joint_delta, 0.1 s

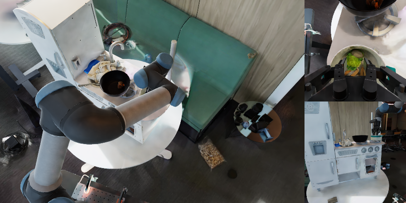R joints -202 -55 83 -105 -78 -117, 657 -68 532, -12 27 -96, 99 7 -11, 39. Camera 52 -321 1535, 49 18 -85, 35 -94 0

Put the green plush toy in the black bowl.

R504511493507490531499
